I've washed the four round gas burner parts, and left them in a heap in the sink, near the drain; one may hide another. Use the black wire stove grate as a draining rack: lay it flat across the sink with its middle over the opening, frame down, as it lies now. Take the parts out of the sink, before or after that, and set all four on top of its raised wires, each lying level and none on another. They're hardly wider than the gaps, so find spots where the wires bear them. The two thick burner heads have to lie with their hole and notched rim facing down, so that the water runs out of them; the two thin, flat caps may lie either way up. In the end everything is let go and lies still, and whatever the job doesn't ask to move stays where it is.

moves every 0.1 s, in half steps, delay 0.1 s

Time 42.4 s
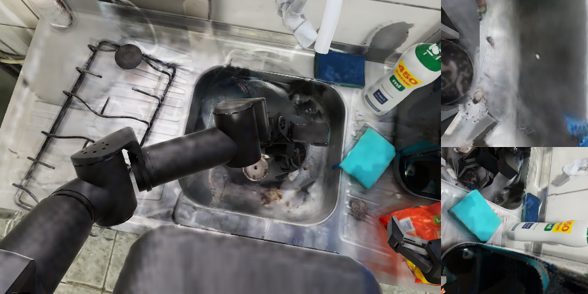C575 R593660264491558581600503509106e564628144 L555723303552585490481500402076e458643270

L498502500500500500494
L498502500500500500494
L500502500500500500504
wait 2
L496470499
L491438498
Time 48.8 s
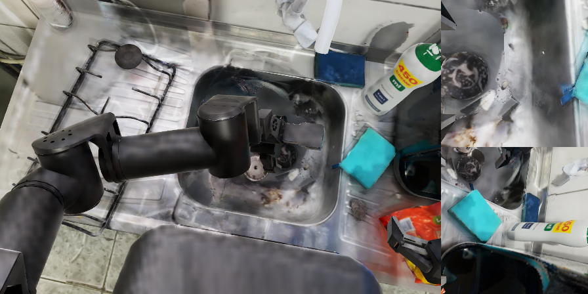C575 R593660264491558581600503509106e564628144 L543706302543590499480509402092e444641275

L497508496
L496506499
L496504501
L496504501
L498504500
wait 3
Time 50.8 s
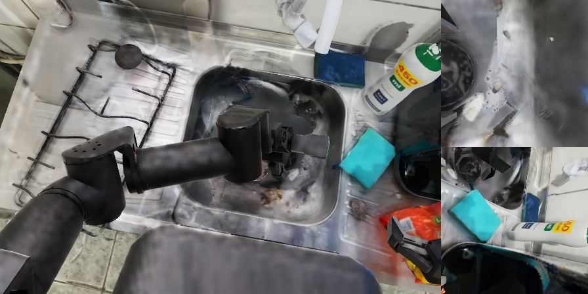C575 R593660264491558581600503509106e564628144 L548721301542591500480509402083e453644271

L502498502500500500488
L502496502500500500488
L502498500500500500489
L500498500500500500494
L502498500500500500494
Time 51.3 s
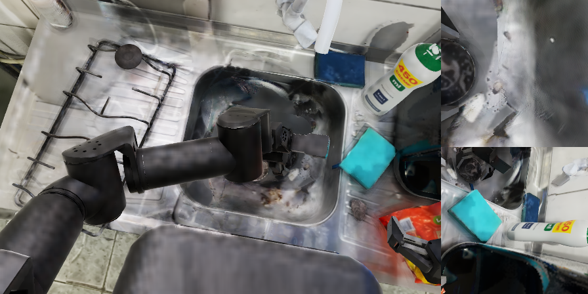C575 R593660264491558581600503509106e564628144 L548721301542591500480509402076e453643271

L502498500500500500494
L500500500500500500504
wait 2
L496470499
L493438497500502500500
L469414496499508496500
L438408493499512494500
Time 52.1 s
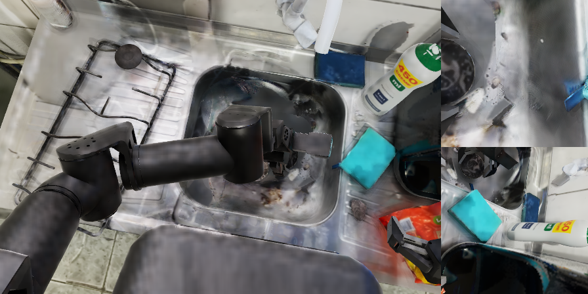C575 R593660264491558581600503509106e564628144 L547713299542591498478507403076e449642273

L411412494499512496500
L406414489497514496500
L404416487497514494500
L402416490499514494500
L400420488497514494500
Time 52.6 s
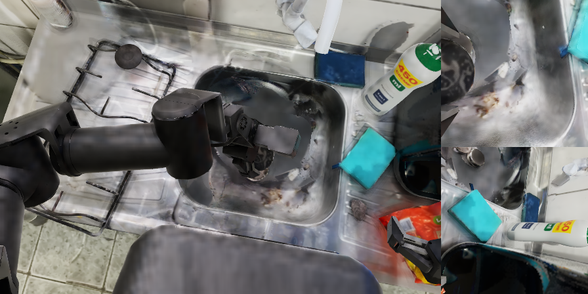C575 R593660264491558581600503509106e564628144 L526691294545589488466504406076e424634277

L398422487497516494500
L389436484497516496500
L385450481497518496500
L377470474495520495500
L372486471495520495500e398432421
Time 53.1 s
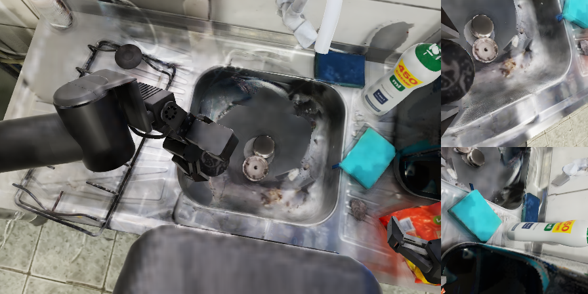C575 R593660264491558581600503509106e564628144 L499674287546585475449503414076e397619270

L368496470493518497500e412428421
L369502465491520498500
L368506468491520498500
L368504468491520498500
L367504466491520498500
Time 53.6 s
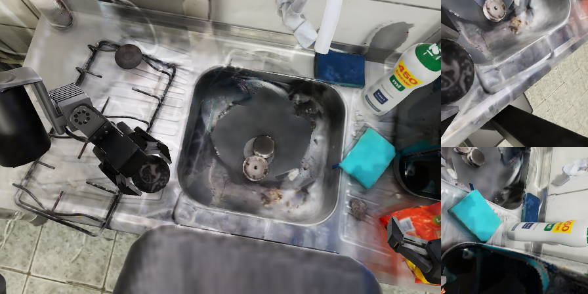C575 R593660264491558581600503509106e564628144 L469672278545580460432502427076e378600253

L369504463491520498500
L369504463491520498500
L371502463491520498500
L373502463491520498500
L373502463491520498500
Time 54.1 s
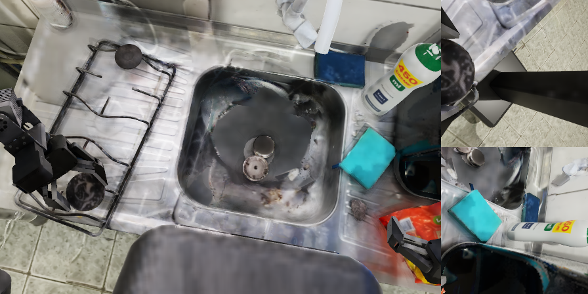C575 R593660264491558581600503509106e564628144 L437671268539575446418502443076e374588246

L408530475494514499500
L442558484496506499500
L480556490
L495544495
L502522500
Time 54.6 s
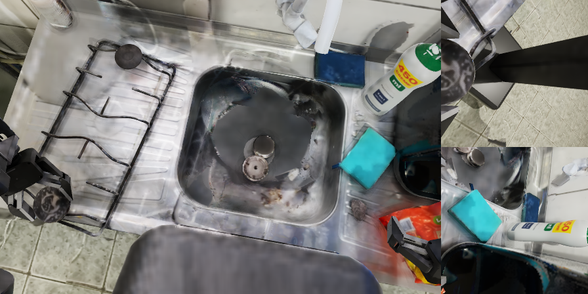C575 R593660264491558581600503509106e564628144 L420680264535572440413501451076e374591246

L500508498
L500504498
L500504498
L500504498
L500504498
L500504498
L500504498
L500504498
L500504498
L500504498
L500504498
L500504498
L500504498498500502515
L500504498498500502515
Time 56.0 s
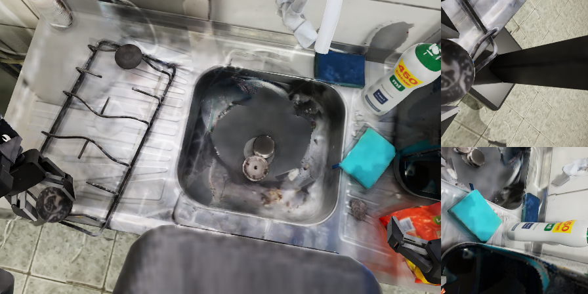C575 R593660264491558581600503509106e564628144 L420681264535572440413501451077e374593247

L500502498500500500511
hold
hold
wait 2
L497478519
L495456540502502502500
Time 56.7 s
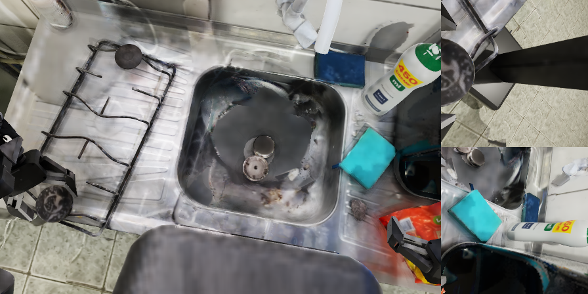C575 R593660264491558581600503509106e564628144 L420681264534572439413501451090e375594247

L546466552513504504500
L601484548519508505500
L629490539521512502500
L631492537521512502500
L631492535520512500500
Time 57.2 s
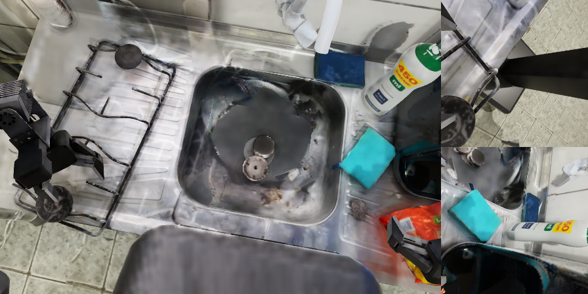C575 R593660264491558581600503509106e564628144 L437677274527580446410500456090e377597250

L633492536520514500500
L633492536519512503500e551590545
L635490536519512503500e566594551
L638492529518512501495
L638492529518512501495
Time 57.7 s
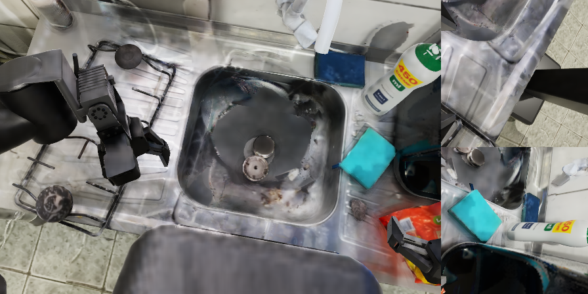C575 R593660264491558581600503509106e564628144 L468677282517589458406501465090e389615262

L636496530518512501495
L634500530518512501500
L628520529519512503500
L623538526517512503500e611518559
L611562518515510503500e604510546
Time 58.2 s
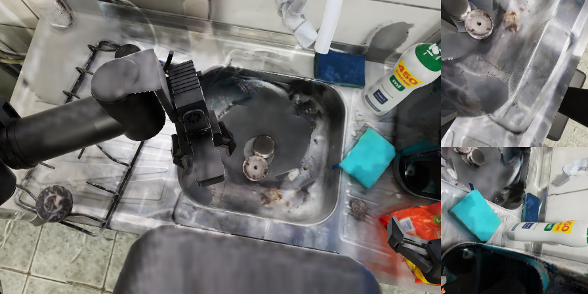C575 R593660264491558581600503509106e564628144 L497679290510595471404502473084e412629275

L595576521517510505500
L583590511513510506500
L581596507513510506500
L564582506511506504500
L552562505507506503500
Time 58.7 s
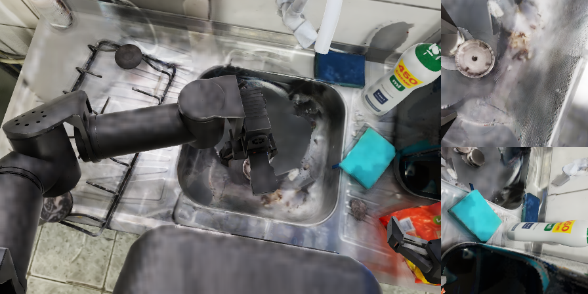C575 R593660264491558581600503509106e564628144 L522703294504599484402501482084e437634281

L527530505
L513506502
L505498503
L503498504
L503498504
L503498504
hold
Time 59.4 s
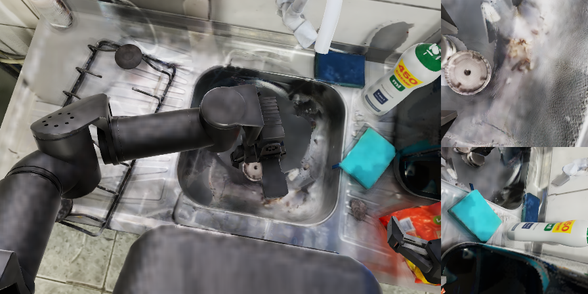C575 R593660264491558581600503509106e564628144 L527709294502599486401500484084e445635281

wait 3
L502522498
L501544496
L498554490
L498554488
L500548488
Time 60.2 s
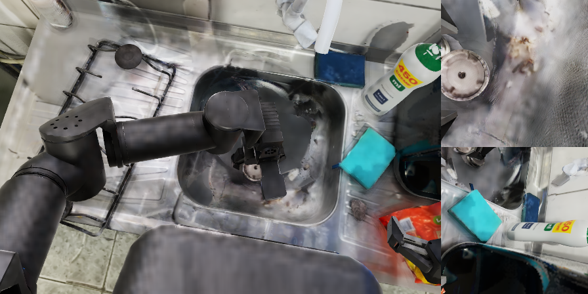C575 R593660264491558581600503509106e564628144 L528716294503599487401501484084e447636280

L500542488
L498524490500500500492
L497508494500500500492
L499502496498500500484
L497502496498498500484
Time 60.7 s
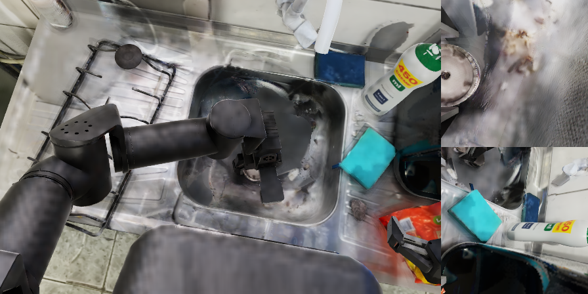C575 R593660264491558581600503509106e564628144 L528723293503599487401501484076e449638278

L500502498500498500484
L500500498500500500488
L498500498500500500490
L498502498500500500492
L500502500500500500492
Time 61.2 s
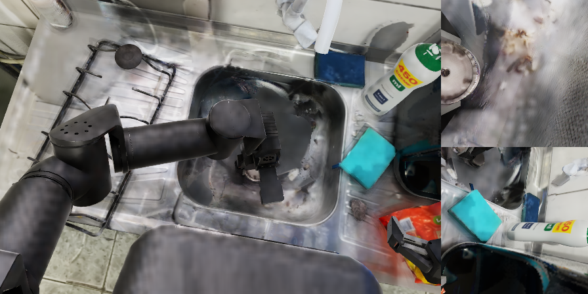C575 R593660264491558581600503509106e564628144 L528723293503599487401501484065e449638278

hold
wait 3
R480496502501496518500 L500468500
R460492503500490535500 L500436500498498498490
R452486507503488546500e529514515 L505396503491488485490
R443482511504486552500e537512515 L503376507485478476490
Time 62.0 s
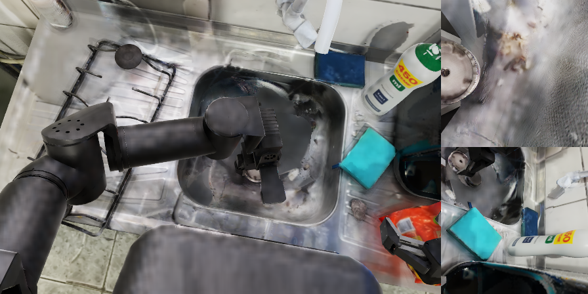C575 R585659265476555580596522514106e565630146 L527715291505599484402502482065e445637278

R446488506502486553500 L498370509482470467490
R442486507502484557500 L493370503477466462490
R439484509502484557500e528516521 L481384506474464460490
R435484514504484556500e530512519 L475396507474462460490e416514451
R429488513502484557500 L467408506472462460490e419516438
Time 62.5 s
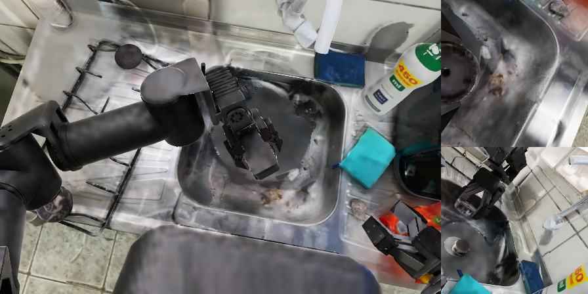C575 R569655266441531575570566528106e572635151 L526683292541587471415524453065e425636275

R422484519501484559500 L466414502472462458490
R413478526503484558494e507530537 L462418505472462460490
R409478533503484558494e509528537 L464416503472462460490
R397482536501482559490 L464416505472462460490
R390476545503482558493 L462418503472462460490
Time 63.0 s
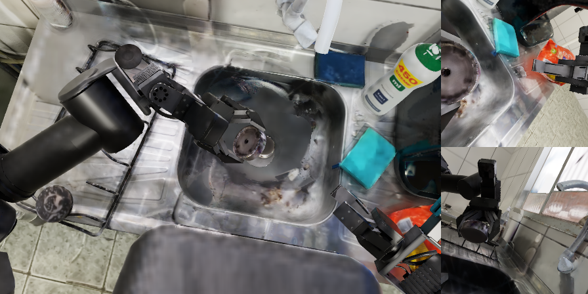C575 R547650272424493565522591536101e573642160 L519659294579555473449533421065e407638259

R386470554504484556489e476544566 L462418503473462462490
R385470558504484552492e478540567 L462420501473464462490
R403480545501486538490 L467430500475468466490e480512416
R422480539502490530494 L471442499478472471490e494514422
R459486522503496516500e497512527 L486468499489486484490
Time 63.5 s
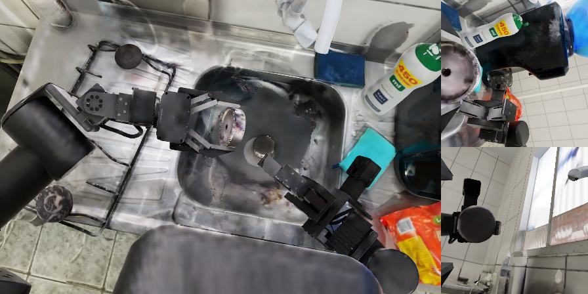C575 R521644284427459555478590537086e566652174 L511638295598520493488523403065e397638240

R487494507501498506500e514502508 L493492497
hold
hold
L500496500
L502496500
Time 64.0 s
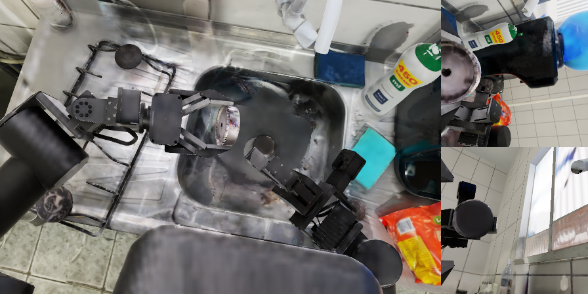C575 R518643286429455554473589538085e565653178 L510636295599516496493520402065e396639235

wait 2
R481484518
R463470533
R454458539e500512535
R454460539e511510537
R456470528
R462474525
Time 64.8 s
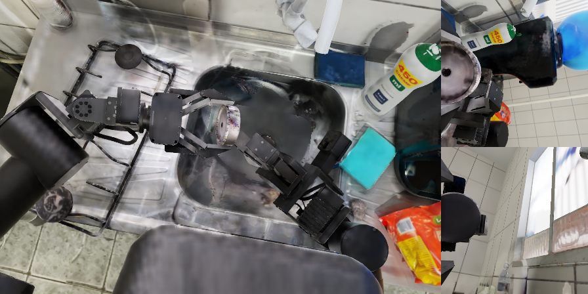C575 R509636294428456554474589537085e564656184 L510636295599516496493520402065e396639236

R481484516502500502492e507504517
R495492505502500502492e516500507
R498500498500500500484
R498498500500500500484
R500498500500500500484
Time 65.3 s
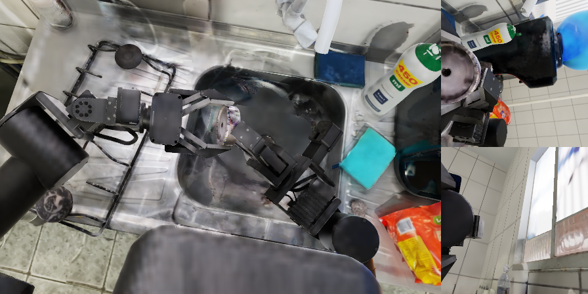C575 R505634297429455554473589538071e565656187 L510636295599516496493520402065e396639236

R500500500500500500486
R500502500500500500489
R500502500500500500492
R500502500500500500492
hold
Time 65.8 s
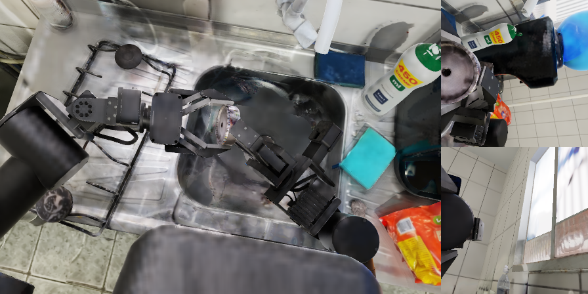C575 R506633297429455554473588538065e565656187 L510636295599516496493520402065e396639236

hold
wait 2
L500498500500500500516
L500498500500500500516
L498502500500498500512
R502494500 L498504502
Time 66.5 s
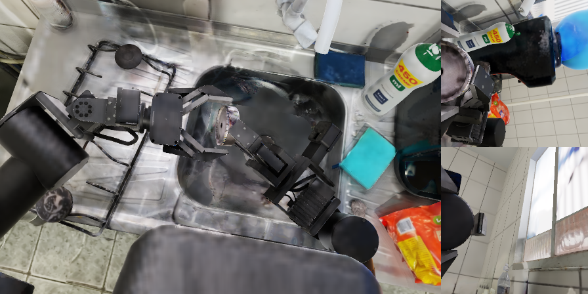C575 R505634297428456554473589537065e565656187 L510635295599515495492520402078e396639236

R502494500 L498504502
R500496500 L498502502
hold
R528506499502500498490 L470498504
R555516498 L442496505500500502500
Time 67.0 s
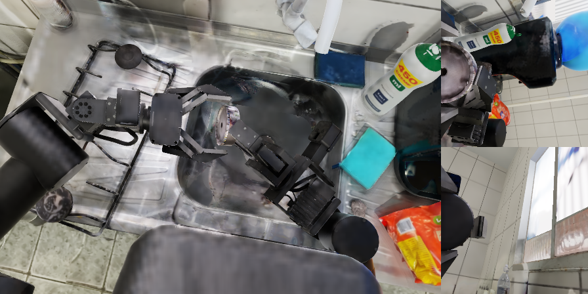C575 R506634296429455553472588538065e566656187 L509635295599515496493520402080e396639236

R573530486510504478490 L454546517499500527500
R576536474521504461490e604472479 L479592528497500547500
R575534464526504454490e604462470 L506606529496502554500
R566536459527504450490 L520608533496502556500
R563532458528506452490 L532604529498502553500
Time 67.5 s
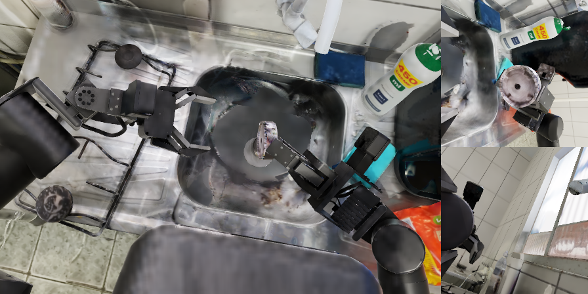C575 R523640291419467549497585553065e584650183 L502654300588547496488514402080e393634243

R564534460528506452490 L538600530499502549500
R563534458528504452490 L547600524498504543496
R563532458526504452490 L553600521499504539500
R564532460525506451490 L559600513498504533500e593528554
R563534458527506450490 L565600508497504527500e598528543
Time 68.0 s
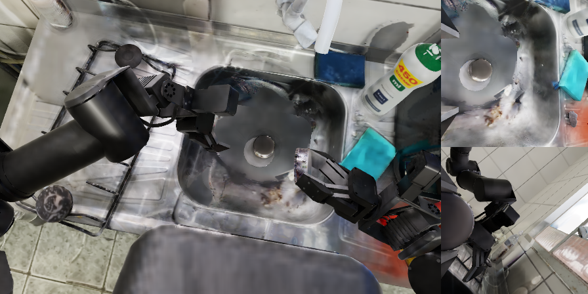C575 R540648281412491547533560573065e596639171 L511682307561579494483506402076e410638263

R565534457526504452490 L569600501496502523500
R565534457526504454490 L567600502498502521500
R565534457526506452490e486464448 L557580502499502516500
R565534457526506452490 L545564502499502514500
R557526465523506461490 L525532501500500508500
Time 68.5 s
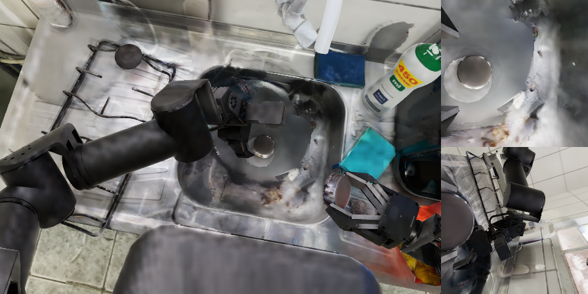C575 R556656271416517552554519582065e598629159 L526706309545589492482500402076e431643270

R547524471518504468490 L508508500
R527516483507502482490
R511508494
hold
hold
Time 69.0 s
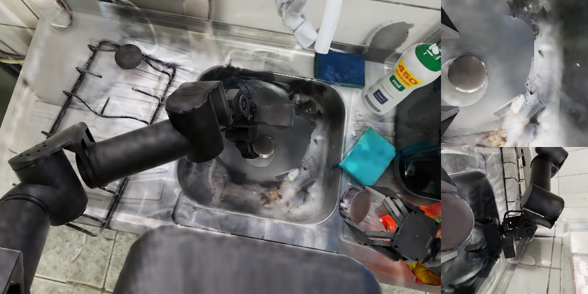C575 R564660266421526556558500582065e595625153 L528708309543590492482500402076e436643270

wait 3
L509522496
L517542495
L522550486
L522548486
L520542488
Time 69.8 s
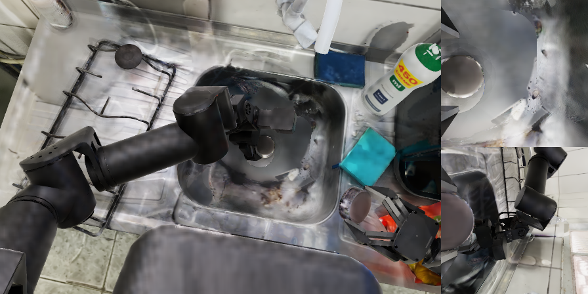C575 R564660266421526556558500582065e595625153 L531716309543590493482501402076e440645269

L521538490
L513522492500500500492
L505506493500502500492
L503500495500502498484
L501500496500500498484
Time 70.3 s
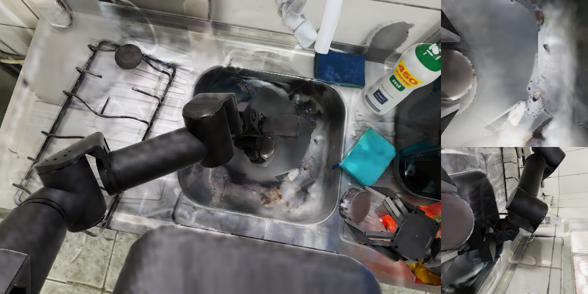C575 R564660266421526556558500582065e595625153 L534721308543590493482501402067e444646268

L500500498498500500484
L500500498498500500488
L502500500500500500490
L502500500500500500492
L502500498500500500492
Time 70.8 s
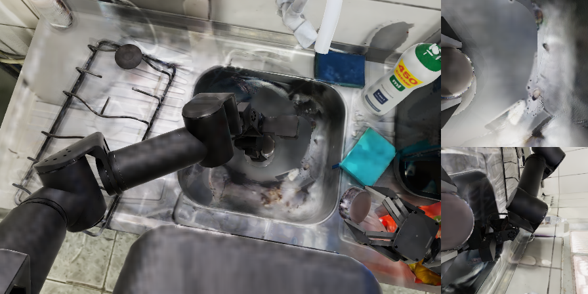C575 R564660266421526556558500582065e595625153 L534721307543590492481500402057e443646268

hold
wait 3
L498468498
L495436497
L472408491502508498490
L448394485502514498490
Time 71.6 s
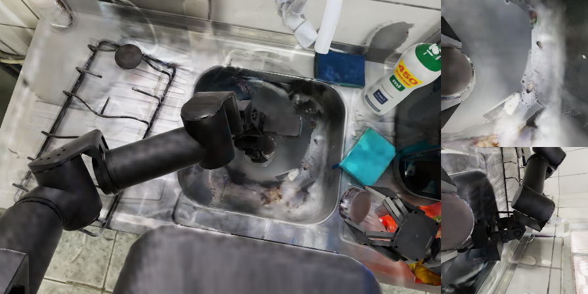C575 R564660266421526556558500582065e595625153 L533713305543590490480499402055e440645269

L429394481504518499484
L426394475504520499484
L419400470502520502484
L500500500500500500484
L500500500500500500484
